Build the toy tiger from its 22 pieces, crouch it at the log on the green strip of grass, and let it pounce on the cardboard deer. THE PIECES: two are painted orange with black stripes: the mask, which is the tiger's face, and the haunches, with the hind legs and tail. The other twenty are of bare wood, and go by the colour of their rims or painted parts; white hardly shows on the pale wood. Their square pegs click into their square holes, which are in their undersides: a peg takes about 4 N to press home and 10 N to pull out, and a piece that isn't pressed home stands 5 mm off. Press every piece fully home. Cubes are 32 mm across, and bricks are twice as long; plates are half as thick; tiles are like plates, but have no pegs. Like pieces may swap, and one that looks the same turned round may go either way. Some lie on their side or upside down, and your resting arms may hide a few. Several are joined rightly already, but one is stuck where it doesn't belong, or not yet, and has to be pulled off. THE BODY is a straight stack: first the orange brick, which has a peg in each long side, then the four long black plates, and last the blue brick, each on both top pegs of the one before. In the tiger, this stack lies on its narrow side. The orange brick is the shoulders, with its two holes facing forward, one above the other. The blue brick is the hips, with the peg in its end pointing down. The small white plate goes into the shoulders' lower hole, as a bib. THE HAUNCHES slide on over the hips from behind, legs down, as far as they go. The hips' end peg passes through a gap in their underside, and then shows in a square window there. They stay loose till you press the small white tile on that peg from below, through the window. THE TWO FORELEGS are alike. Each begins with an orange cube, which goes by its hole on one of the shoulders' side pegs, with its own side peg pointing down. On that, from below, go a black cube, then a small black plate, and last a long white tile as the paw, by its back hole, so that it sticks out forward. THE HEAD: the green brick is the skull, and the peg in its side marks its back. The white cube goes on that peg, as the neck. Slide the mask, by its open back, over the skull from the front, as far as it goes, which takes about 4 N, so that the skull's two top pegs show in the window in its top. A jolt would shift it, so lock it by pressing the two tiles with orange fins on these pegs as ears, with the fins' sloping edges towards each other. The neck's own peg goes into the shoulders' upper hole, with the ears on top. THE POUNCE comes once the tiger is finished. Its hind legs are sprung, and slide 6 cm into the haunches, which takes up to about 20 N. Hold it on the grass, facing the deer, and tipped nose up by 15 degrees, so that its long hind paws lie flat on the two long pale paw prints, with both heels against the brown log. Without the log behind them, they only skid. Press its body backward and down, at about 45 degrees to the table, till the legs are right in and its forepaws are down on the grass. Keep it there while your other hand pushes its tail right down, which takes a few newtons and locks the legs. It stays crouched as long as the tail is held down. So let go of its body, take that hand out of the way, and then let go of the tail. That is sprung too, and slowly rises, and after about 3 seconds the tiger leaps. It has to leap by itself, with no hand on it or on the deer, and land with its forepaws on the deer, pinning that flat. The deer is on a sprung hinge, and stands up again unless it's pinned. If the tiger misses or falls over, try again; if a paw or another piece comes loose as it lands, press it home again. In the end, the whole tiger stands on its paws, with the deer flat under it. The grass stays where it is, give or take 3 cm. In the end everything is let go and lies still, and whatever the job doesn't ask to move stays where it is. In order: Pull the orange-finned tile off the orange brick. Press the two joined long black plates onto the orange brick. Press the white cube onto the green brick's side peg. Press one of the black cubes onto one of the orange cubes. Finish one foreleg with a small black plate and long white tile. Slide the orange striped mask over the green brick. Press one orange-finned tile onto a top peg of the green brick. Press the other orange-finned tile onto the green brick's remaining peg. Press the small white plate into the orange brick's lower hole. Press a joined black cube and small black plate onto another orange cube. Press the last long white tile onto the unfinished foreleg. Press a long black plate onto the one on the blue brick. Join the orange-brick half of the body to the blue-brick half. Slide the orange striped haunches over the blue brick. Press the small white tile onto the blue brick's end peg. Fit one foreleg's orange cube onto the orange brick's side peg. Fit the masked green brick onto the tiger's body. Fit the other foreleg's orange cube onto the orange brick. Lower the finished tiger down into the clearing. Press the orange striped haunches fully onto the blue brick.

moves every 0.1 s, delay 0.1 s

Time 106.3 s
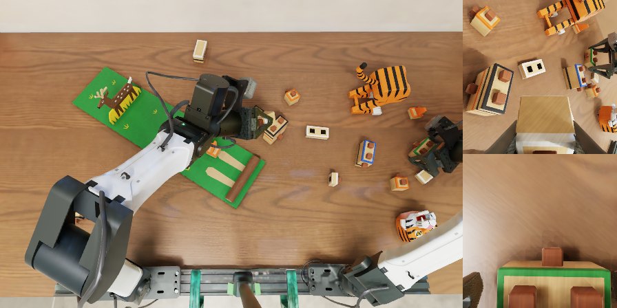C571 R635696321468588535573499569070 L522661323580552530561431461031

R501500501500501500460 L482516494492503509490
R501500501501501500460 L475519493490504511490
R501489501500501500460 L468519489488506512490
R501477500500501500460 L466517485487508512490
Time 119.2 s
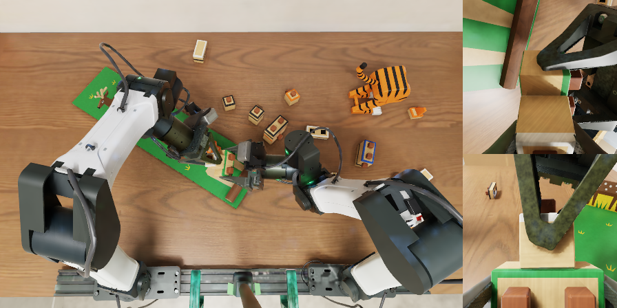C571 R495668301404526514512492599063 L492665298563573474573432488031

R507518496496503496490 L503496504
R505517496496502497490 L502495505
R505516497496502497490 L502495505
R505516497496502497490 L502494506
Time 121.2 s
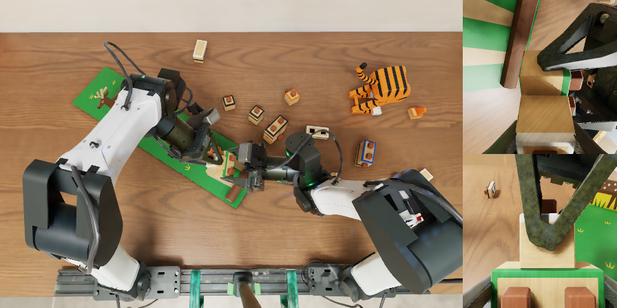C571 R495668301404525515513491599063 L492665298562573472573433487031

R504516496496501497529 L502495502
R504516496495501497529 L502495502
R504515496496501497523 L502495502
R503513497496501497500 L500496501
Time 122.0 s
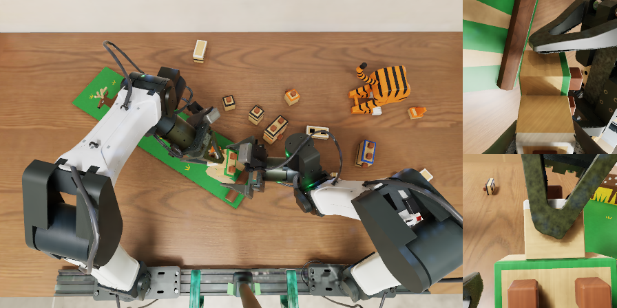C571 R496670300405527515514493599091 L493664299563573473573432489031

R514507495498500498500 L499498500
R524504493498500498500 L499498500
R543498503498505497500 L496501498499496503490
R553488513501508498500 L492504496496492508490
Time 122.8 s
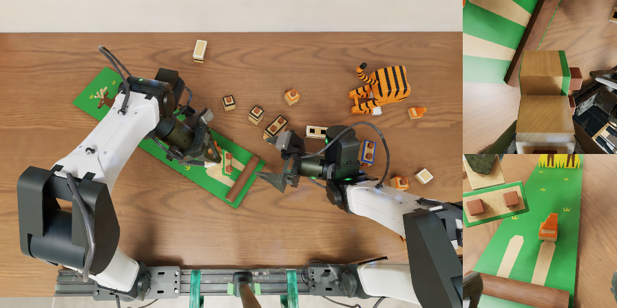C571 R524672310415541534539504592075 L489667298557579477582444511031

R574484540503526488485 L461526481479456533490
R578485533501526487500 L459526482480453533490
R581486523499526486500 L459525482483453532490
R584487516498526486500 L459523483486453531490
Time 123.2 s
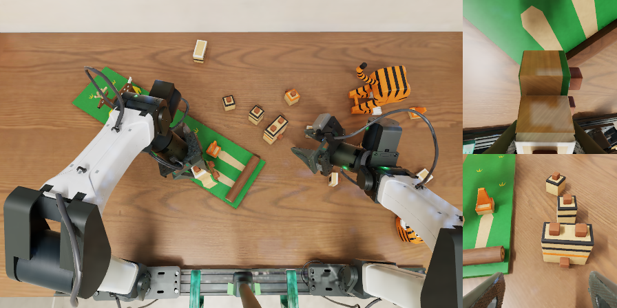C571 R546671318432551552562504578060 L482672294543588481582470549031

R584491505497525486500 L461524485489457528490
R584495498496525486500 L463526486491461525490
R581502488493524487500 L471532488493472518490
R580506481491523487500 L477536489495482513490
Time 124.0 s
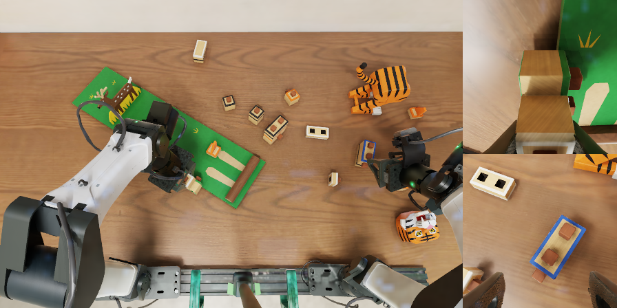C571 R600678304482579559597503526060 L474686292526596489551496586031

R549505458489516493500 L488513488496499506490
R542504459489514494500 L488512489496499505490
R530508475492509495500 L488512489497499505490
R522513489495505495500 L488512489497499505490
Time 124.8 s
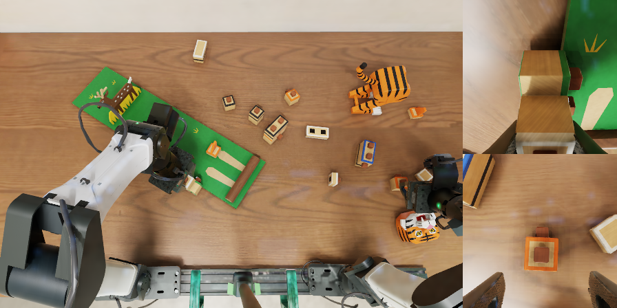C571 R617684292501587550600496505060 L474686292526596489551496586031

R495510496498501504500 L488511489496499506490
R494509497498500504500 L488511489497499505490
R494509497498500504500 L488511489497499505490
R494508497498500503500 L488511488496499505490
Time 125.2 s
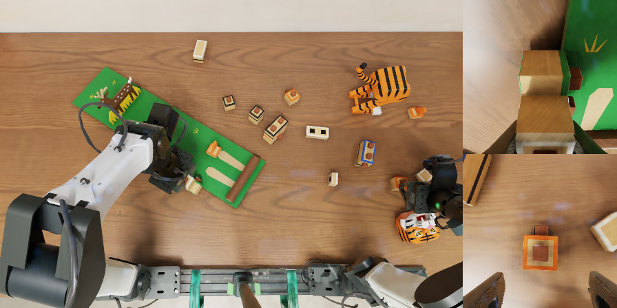C571 R617684292501587549600496505060 L473686292526596489551496586031

R494508497498500503500 L488511488496499505490
R494507497498500503500 L488511488496499505490
R494507497498500503500 L488511489497499505490
R494507497499500503500 L488511489497499505490
R494507497499500503500 L488511488496499506490
R494507497499500504500 L488511488496499506490
R494507497499500503500 L488511488496499505490
R494507498499500503500 L488511489497499505490
R494507498499500503500 L488511489497500505490
R494507497499500504500 L488511488496500505490
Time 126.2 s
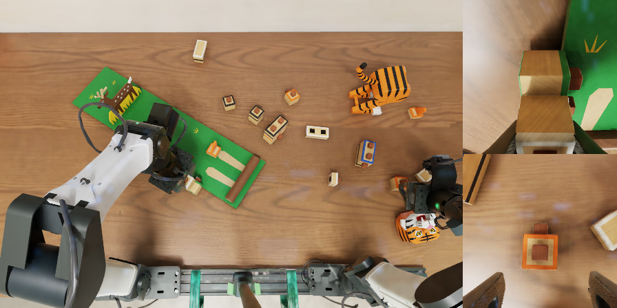C571 R617684292501587549600496505060 L473686292526596489551496586031

R494507497499500504500 L488511488496499505490
R494507497499500504500 L488511489497499505490
R494507498499500504500 L488511489497499505490
R493507498499500504500 L488511488496500505490
R494506498499500503500 L488511488496500505490
R495505498499500503500 L488511489497499505490
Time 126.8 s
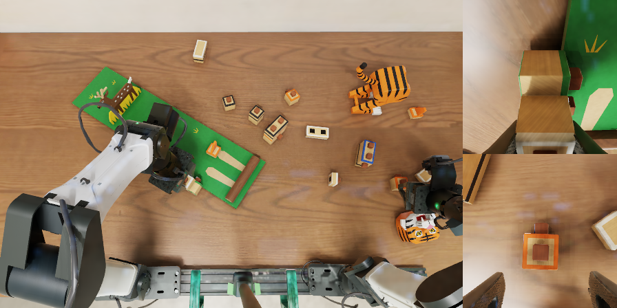C571 R617685292500588548600497505060 L473686292526596489551496586031

R495504498 L488511489497499505490
R495504498 L488511488496499506490
R495504498 L488511488496500506490
R495504498 L488511488496500505490
R495504498 L488511489497500505490
R495504498 L488511490497499505490
R496504499 L488511489497499505490
R497502500 L488511488496499505490
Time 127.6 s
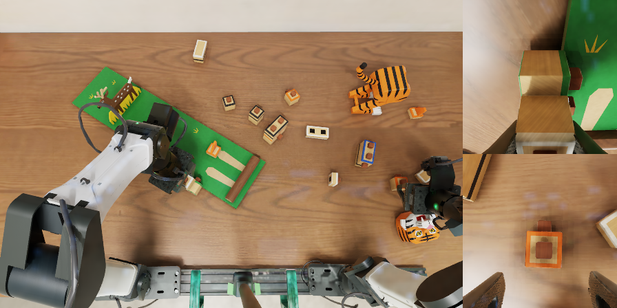C571 R617686291499588548600498505060 L473686292526596489551496586031

L488511488496500505490
L488511488496500505490
L488511489497500505490
L488511489497499505490
L488511489497499505490
L488511488496499506490
L488511488496500505490
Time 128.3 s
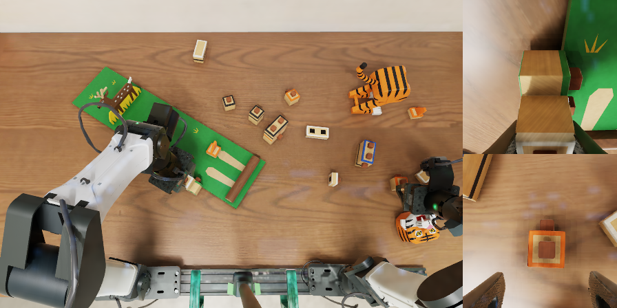C571 R616686291498588548600499505060 L473686292526596489550496586031

L488511488496500505490
L488511489497500505490
L488511489497499505490
L488511489497499505490
L488511488496499505490
L488511488496500505490
L488511488496500505490
L488511489497500505490
L488511489497499506490
L488511489497499506490
L488511488496500505490
L488511488496500505490
L488511489497500505490
L488511489497500505490
L488511488496500505490
L488511488496500505490
L488511489497500505490
L488511489497500505490
L488511489497500505490
L488511488496500505490
L488511488496500505529
L488511489497500505529
L488511489497500505523
L488511488497500505500
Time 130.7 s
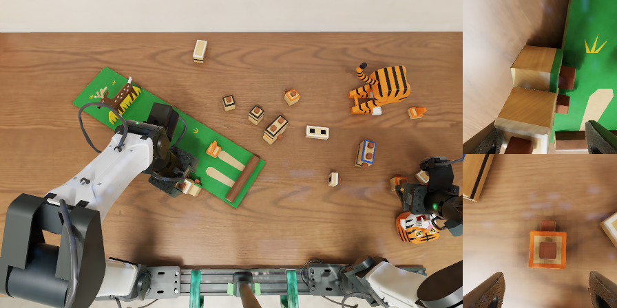C571 R616686291498588548600499505060 L473686292526596489550496586058

L488511488496500505500
L488511488496500505500
L488511489497500505500
L488511489497500505500
L488500492497500505500
L487489495498500504500
L490473512502503503500
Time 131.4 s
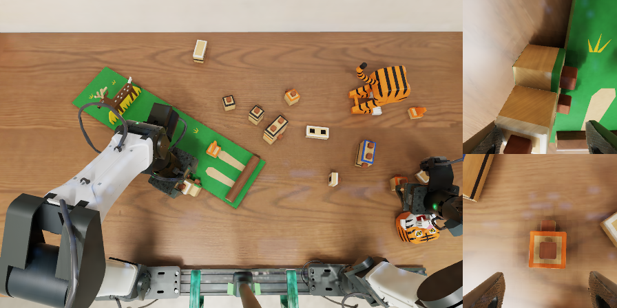C571 R616686291498588548600499505060 L473686291525596487550498586059

L494459531508506502500
L501465553513514506500
L506481565514520511500
L512499569513525516500
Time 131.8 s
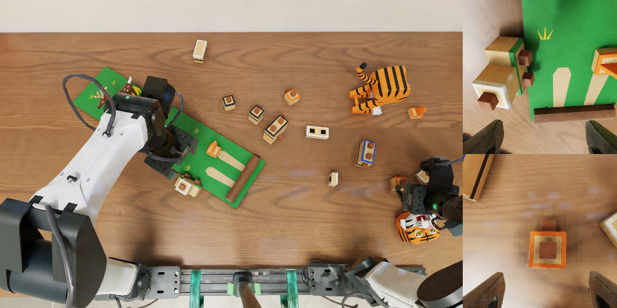C571 R616686291498588548600499505060 L475672304526597494554490583059

L517507566512528519500
L522509565513529521500
L524511565515529522500
L526515559515528522500
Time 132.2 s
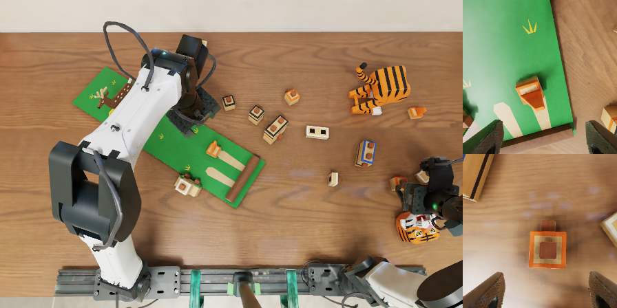C571 R616686291498588548600499505060 L485672328513599505575487565059

L526518554514527522500
L523520545512523521500
L521521538511521520500
L511525527508516517500
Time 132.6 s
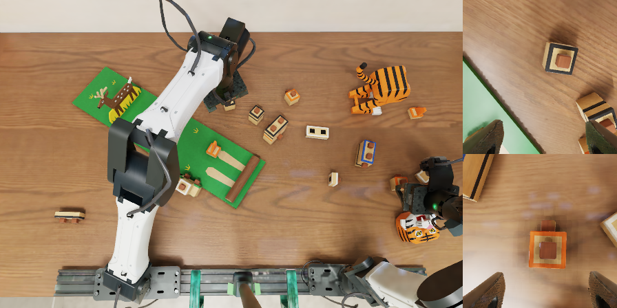C571 R616686291498588548600499505060 L498676346502598518590490542059

L502529520506512515500
L493528512503507512500
L491525509502504510500
L491517505501503508500
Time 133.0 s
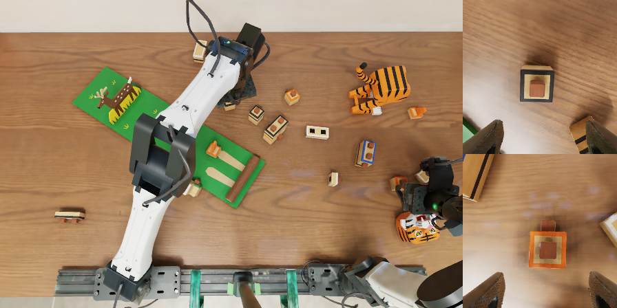C571 R616686291498588548600499505060 L501684352496597523595496532059

L491513502501502507500
L491511501501502507500
L490511500500502507500
L490512498499502508500
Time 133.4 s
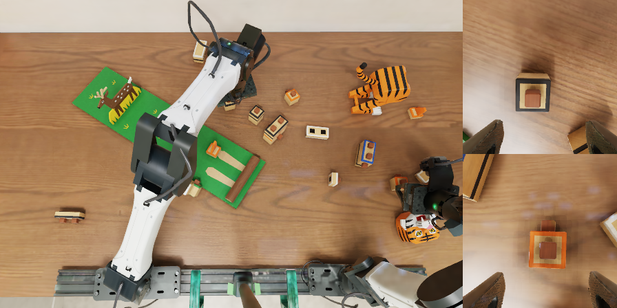C571 R616686291498588548600499505060 L502684353497597525595495532059

L490511498499502508500
L490511498499502507500
L490511498499502507500
L490511498499502507500
L490512498499501507500
L490511498499501507500
L490512498499501507500
L490511498499501507500
L490511498499501507500
L490511498499501507500
L490511498499501507500
L490511498499501507500
L492512497499501506500
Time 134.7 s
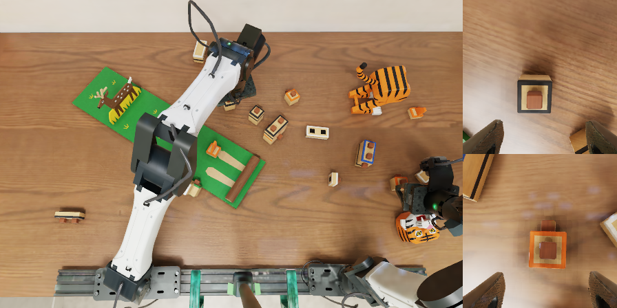C571 R616686291498588548600499505060 L501684354495597526595497531059

L493510497498501505500
L496509496498501503500
L497506497
L498504497
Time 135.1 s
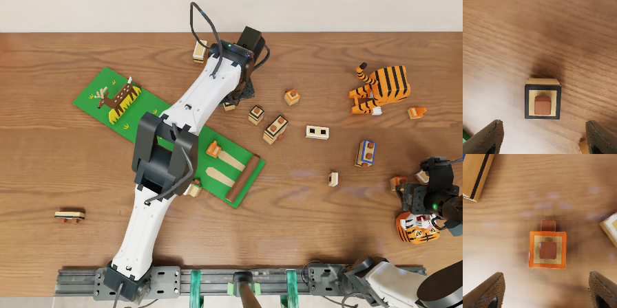C571 R616686291498588548600499505060 L500686354492596525595500531059

L498504497
L498504497
L498504497
R501507505500501500500 L498513500
R501515509500503500500 L498521502500501502500
R501522512499503500500 L497529503
R500525511498504501500 L495533502
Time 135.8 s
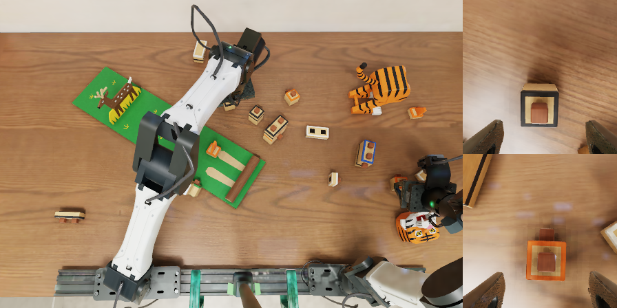C571 R616689294499587549600498505060 L500688355492596527595500530059

R501522509498503501500 L495528502
R501518506498503501500 L495523502
R502510503 L496514500
R502504501 L497508499
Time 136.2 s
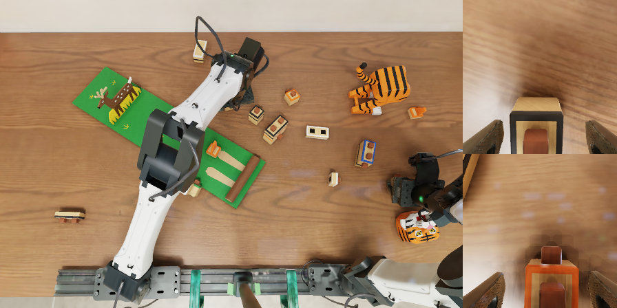C571 R615696297498588548600500504060 L500696356491596526596501529059

R503501500 L496505499
R503501500 L497504499
R503501500 L497504499
R503501500 L497504499
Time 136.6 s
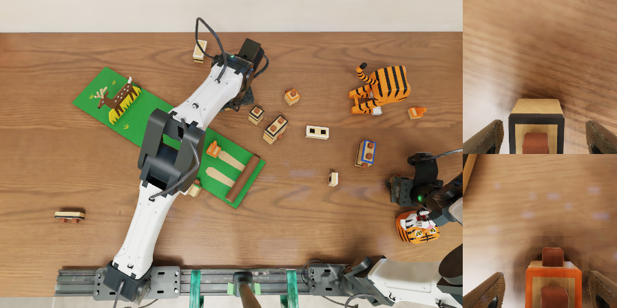C571 R615696297498588547600501503060 L500697355491596526596501529059

R503501500 L497504499
R503501500 L497504499
R502501500 L497503500
L497502501
L498502501
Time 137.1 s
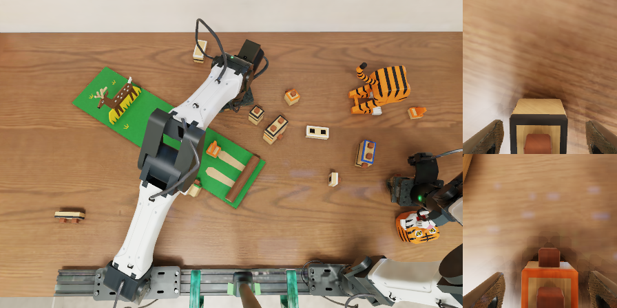C571 R616696297499588547600500502060 L500697355491596525596502529059

L498502501
L498502500
L498502500
L498501500
hold
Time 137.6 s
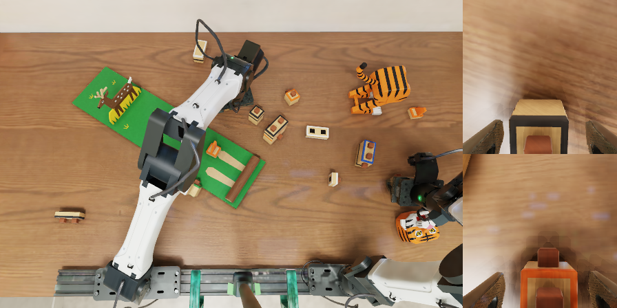C571 R616696297499588547600500502060 L500698355491596525596502528059

hold
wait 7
R500500500500500499460 L499500501500500500460
R500500500500500500460 L499500500500500500460
R500500499500500500462 L500500500500500500462
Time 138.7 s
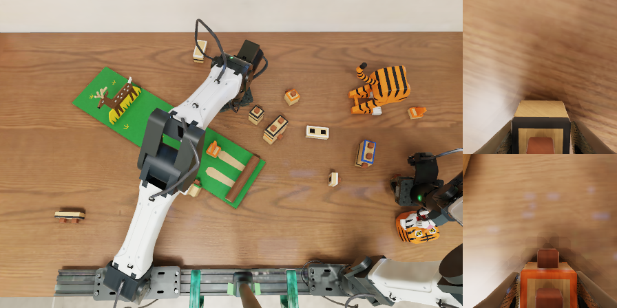C571 R616696297500588547600499502035 L499698355491596525596502529034

R500499499500500500470 L500500500500500500470
R500499499500500500470 L500500500500500500470
R501499499500500500470 L500500500500500500470
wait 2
R500488500 L500489500
R501477499 L500478500
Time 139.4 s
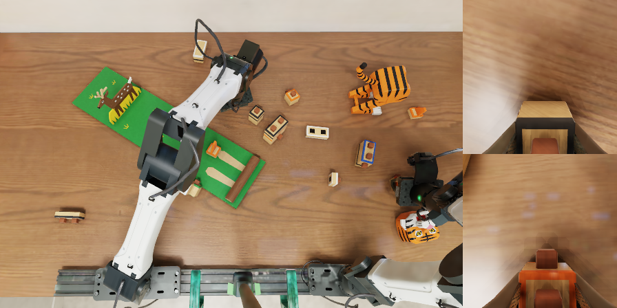C571 R616696297500588547600499502031 L499698355491596525596502529031

R493459512504497500490 L501459491497503493490
R490442529510494498490 L502441486495506485490
R478433547516490498490 L504426470492510472490
R464433553519488501490 L507413458491512462490
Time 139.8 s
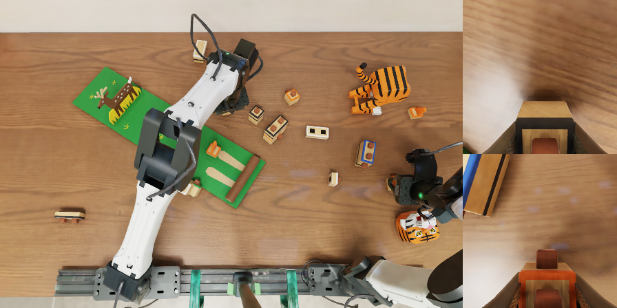C571 R610688298494589545600503507031 L496694349493599514596503527031

R449438549518486505490 L511413445491514457490
R443439543517485508490 L516420439492515455490
R438437536517485510490 L520427433493515454490
R435435530517485512490 L520428432494515454490
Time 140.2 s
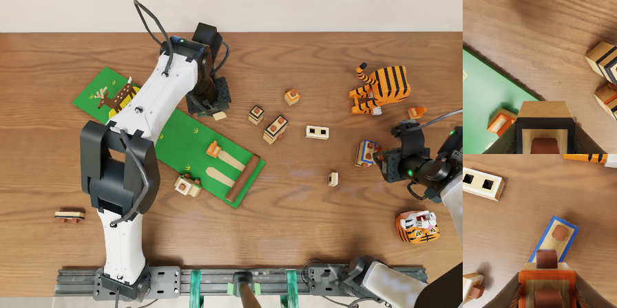C571 R593674312481582555597506525031 L493673333529596502594471520031

R430438522516484513490 L519427436498513454490
R426441516514482514490 L518427441501511455490
R421452507512480516490 L518433446503508459490
R418461501512479517490 L517439451504507462490
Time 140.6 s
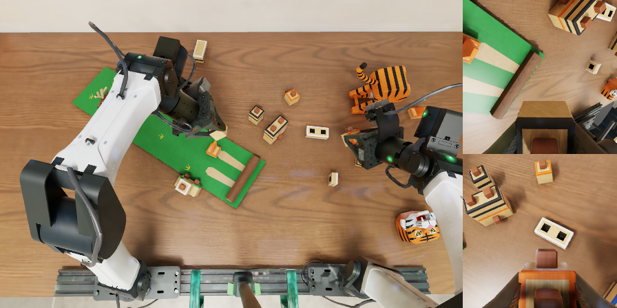C571 R569661318460572557588513545031 L494657314563578492578439515031

R417472492510478519490 L521458461504505471490
R416485479505477520490 L523473472504504479490
R422495467500477519490 L522483479502503486490
R429496462499477518490 L520486481500502491490
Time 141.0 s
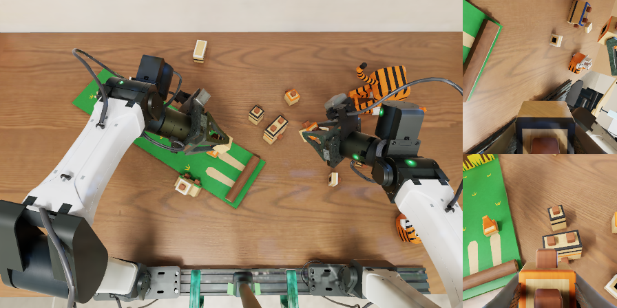C571 R541655316436557551571519568031 L497651304578562493562423511031

R440494460498479516490 L516484485500502493490
R449492460497480514490 L512481488500501493490
R460491463498483512490 L510481490500501493490
R468491467499486510490 L509481490501502494490
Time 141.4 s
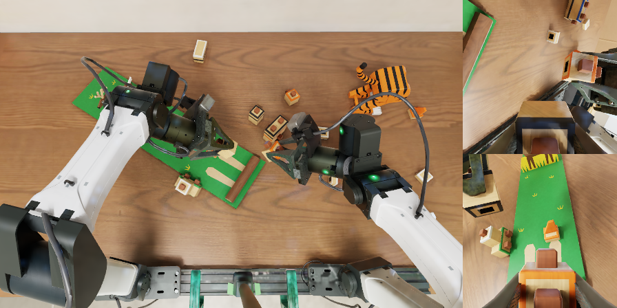C571 R521656305418547533550529582031 L500652302579560492561422512031

R477491473499489508490 L509481491501502494490
R483491478499491506490 L509481491502502494490
R490491486500494505490 L509481491502502494490
R494490492501496504490 L509481491501502494490
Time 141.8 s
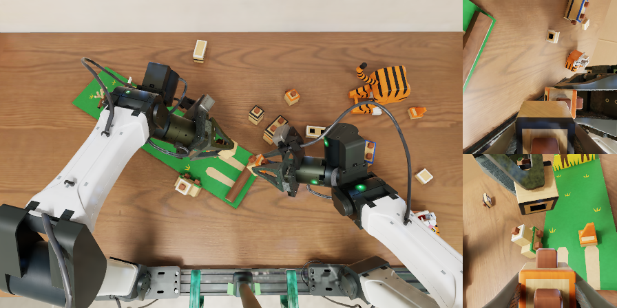C571 R513656297412542522538534586031 L500652302579560492561422512031

R497491495501498503490 L509481491501502494490
R498491496502498502490 L509481491502502494490
R499491496502498502490 L509481491502502494490
R499491497502498502490 L509481491501502494490
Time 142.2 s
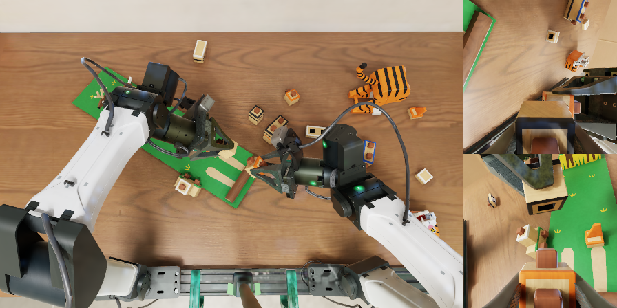C571 R512656296412542521537535586031 L500652302579560492561422512031

R499491497502498502490 L509481491501502494490
R499491497502499502490 L509481491502502494490
R499491497502499502490 L509481491502502494490
R499491497502499502490 L509481491501502494490
R499491497503499502490 L509481491502502494490
R499491497503499502490 L509481491502502494490
R499492497503499502490 L509481491501502494490
R499492497502499502490 L509481491501502494490
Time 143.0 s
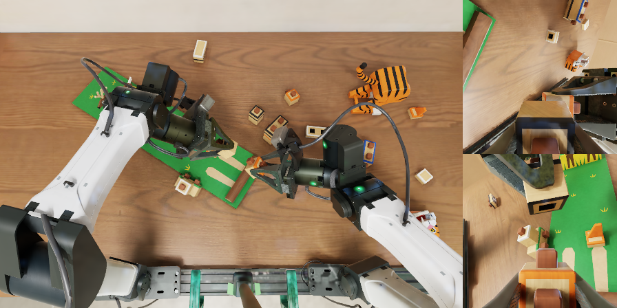C571 R512656296411541521537535586031 L500652302579560492561422512031

R499491497502499502490 L509481491502502494490
R499491498502498502490 L509481491502502494490
R499491498503498502490 L509481491502502494490
R499491498503498502490 L509482491502502494490
R499491498503499501490 L509482491502502494490
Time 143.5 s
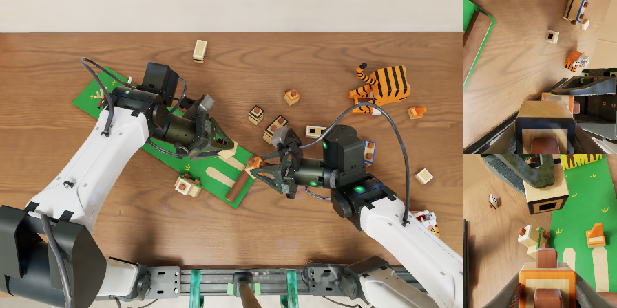C571 R512656296411541521537536586031 L500651302580560492560421512031

R499491498503499501490 L508484493501502495490
R499491498503499501490 L506488494500502496490
R499491498503499501490 L506489494500502496490
R499491498503499501490 L506489494500502496490
R499491498503499501490 L506489495500502496490
R500491498503499501490 L506489495500502496490
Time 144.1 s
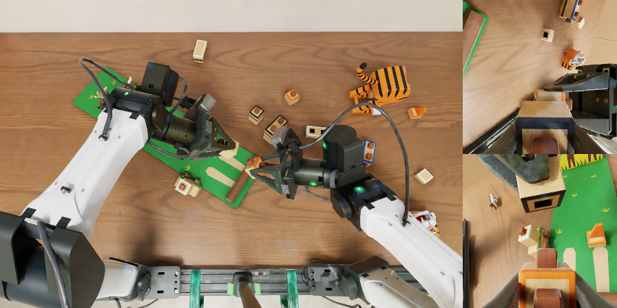C571 R512656296411541521537536586031 L500650301581559492559420511031

R500492499 L506489495501502496490
R499495500 L506489495501502496490
R499496501 L506490495500502496490
R499496501 L506490495500502496490
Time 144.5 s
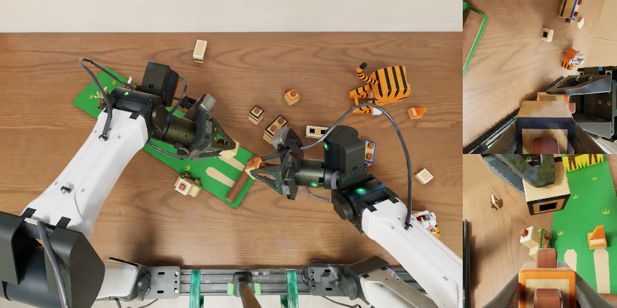C571 R512655296411541521536535586031 L500650301581558492559420511031

R499496501 L506490495500502496490
R499496501 L505490495500502497490
R500496501 L505490495500502497490
R499496501 L505490497501501497490
R499496501 L505491497502501497490
R500496501 L504491497501501497490
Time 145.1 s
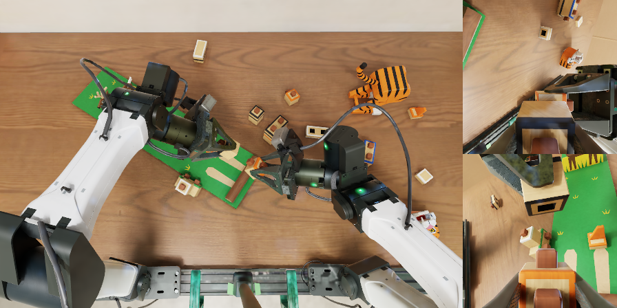C571 R512655296411541521536535586031 L501649301581557491558419511031

R500496501 L504491496
R499496501 L504491497
R499496501 L504492497
R500496501 L504492497
R500496501 L503492497
R499496501 L503492497
R499496501 L504492497
R500496501 L504492497
R500496501 L503492497
R499496501 L503492497
R499496501 L503492497
R500496501 L504492497
R499496501 L504492497
R499496501 L503492497
R500496501 L503493497
R500496501 L502493498
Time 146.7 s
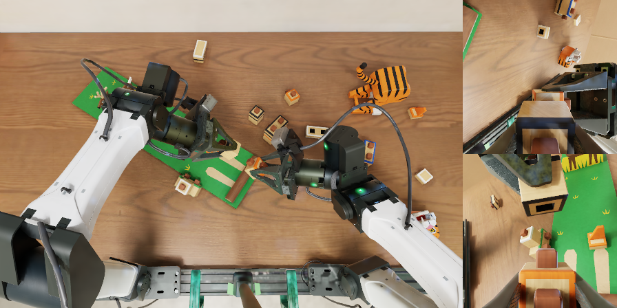C571 R512655296411541521536535586031 L501648300582557491557419511031

R499496501 L502494498
R499496501 L502494498
R500496501 L502494498
R500496501 L502494498
R499496501 L502494498
R499496501 L502495498
R500496501 L502496498
R500496501 L501498499
R499496501
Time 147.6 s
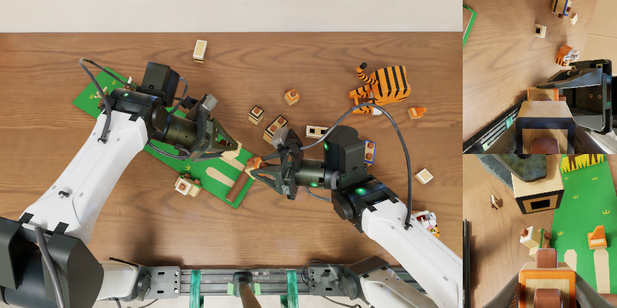C571 R512655296411541521536535586031 L502647300583556491556418510031

R499496501
R500496501
R500496501 L503499499500501501490
R499496501 L505498499
R499496501 L507500497500502501490
R500496501 L508502498
R500496501 L508504498
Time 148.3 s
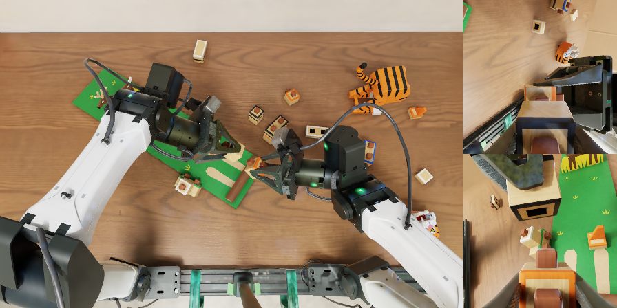C571 R512655296411541521536535586031 L504647299582556489557418510031

R499496501 L507506497
R499496501 L505508495
R500496501 L504509495498499502490
R499495501 L504510495498499502490
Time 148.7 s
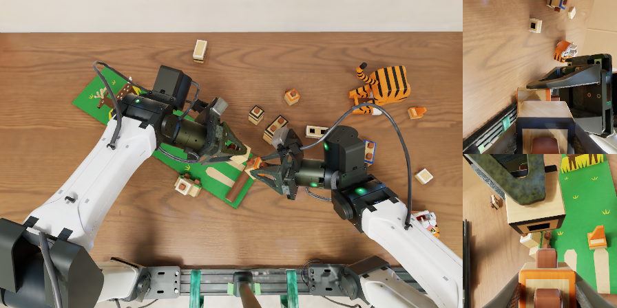C571 R512655296411541521536535586031 L507648297583555489556417508031

R499493501502499502490 L503510495498499503490
R498492502503499502490 L502509495498499503490
R498491502503499502490 L501508497498499503490
R498492502502499502490 L499507499
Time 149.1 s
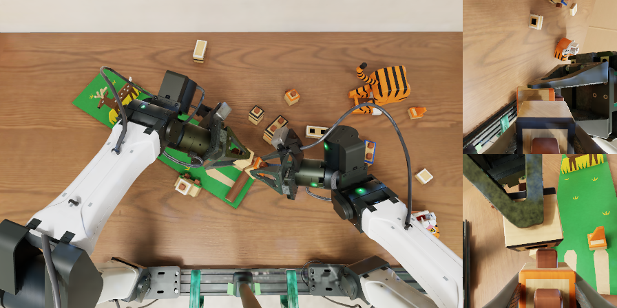C571 R512655296411540521536534587031 L508649296583555488556418509031

R498492502502499502490 L500507499
R498492502502499502490 L500507498
R499492502502499502490 L500507499
R499492502502499502490 L499507499
